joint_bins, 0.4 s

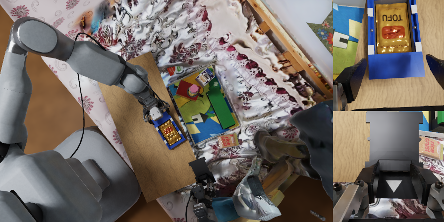R joints 24 -1 -82 112 26 -13 -36, 401 -315 194, 38 35 -86, 92 -24 31, 40. L joints 142 58 -77 -95 -64 9 29, 420 -2 165, -6 -52 -85, -99 10 0, 75. Camera 438 -45 1390, 2 5 -100, 78 -63 -1

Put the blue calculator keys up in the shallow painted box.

128 128 128 128 128 128 128 0 139 137 127 136 128 126 121 255
